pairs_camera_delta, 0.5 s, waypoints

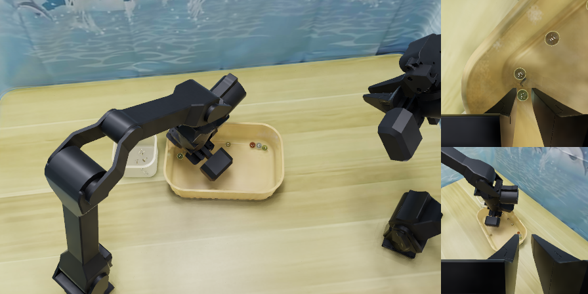R 219 -75 675, -65 -11 76, 57 -73 38, 13. L -74 4 1018, -21 27 94, 70 71 -5, 15. Camera 935, -1 -47 -88

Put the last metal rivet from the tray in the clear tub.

R: position x=-4 y=-1 z=+4 rotation rx=-0.8 ry=+0.8 rz=-0.2 grip=+1 | L: position x=-4 y=+5 z=+20 rotation rx=-0.1 ry=+0.2 rz=+0.1 grip=-1
